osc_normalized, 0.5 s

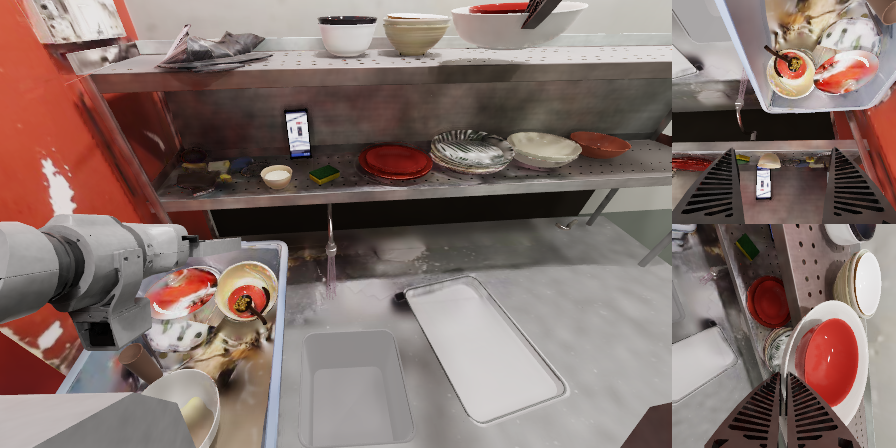R 448 -294 836, 61 -11 -79, 77 -16 62, 6. L 240 261 529, 78 -3 -62, 1 100 -3, 119. Base. Head 0 39. Camera -105 24 852, 78 0 -63, 0 -100 0

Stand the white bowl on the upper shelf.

[0.608, -0.449, 0.117, 0.054, 0.032, -0.133, 1.00, 0.000, 0.000, 0.000, 0.000, 0.000, 0.000, -1.00, 0.000, 0.000, 0.000, 0.000, 0.000]
